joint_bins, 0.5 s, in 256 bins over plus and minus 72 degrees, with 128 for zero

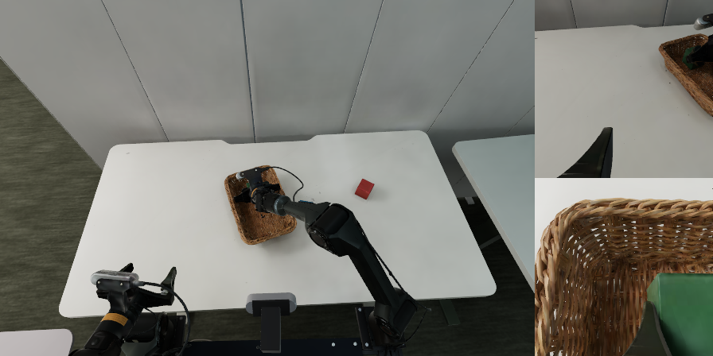R joints 45 137 -95 -54 25 71, 460 42 54, 62 17 -76, 27 -96 0, 49. L joints -3 -2 -29 -7 63 4, 106 280 293, 86 -14 -49, -15 -99 2, 101. Camera -91 -4 980, 54 0 -84, -4 -100 -2

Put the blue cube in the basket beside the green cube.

128 128 128 127 128 129 171 128 128 128 128 128 128 255
